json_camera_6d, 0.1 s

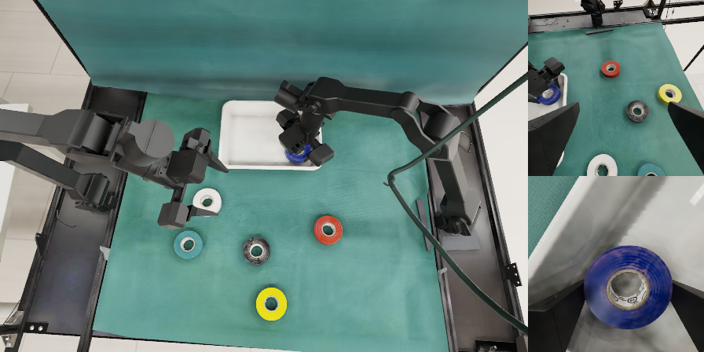R 101 -77 941, -14 47 87, -59 -75 31, 71. L -90 29 628, 74 37 56, -18 92 -36, 86. Camera 865, 1 -38 -93
{"right": {"position": [0.101, -0.077, 0.941], "rotation": [-0.794, 0.473, -0.383, -0.592, -0.746, 0.305], "gripper": 0.071}, "left": {"position": [-0.090, 0.029, 0.628], "rotation": [0.646, -0.161, -0.746, -0.184, 0.916, -0.358], "gripper": 0.086}}

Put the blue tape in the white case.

{"right": {"position": [0.101, -0.076, 0.944], "rotation": [-0.789, 0.476, -0.388, -0.596, -0.747, 0.294], "gripper": 0.086}, "left": {"position": [-0.090, 0.029, 0.627], "rotation": [0.645, -0.162, -0.746, -0.184, 0.915, -0.358], "gripper": 0.086}}
